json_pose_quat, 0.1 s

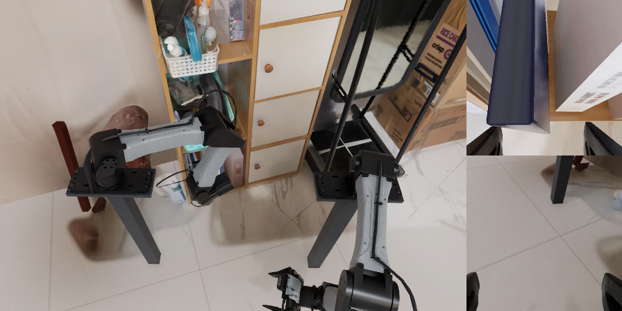R -173 -113 194, 23 90 -38, 97 -21 9, 88. L 226 128 156, 72 17 -67, 31 -94 10, 58. Camera -440 -9 1206, 61 1 -80, 2 -100 0
{"right": {"position": [-0.173, -0.113, 0.194], "rotation": [0.319, -0.629, -0.540, -0.459], "gripper": 0.088}, "left": {"position": [0.226, 0.128, 0.156], "rotation": [0.020, -0.898, -0.166, -0.407], "gripper": 0.058}}

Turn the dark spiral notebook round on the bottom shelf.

{"right": {"gripper": 0.089}, "left": {"position": [0.229, 0.132, 0.153], "rotation": [0.020, -0.900, -0.163, -0.404], "gripper": 0.066}}
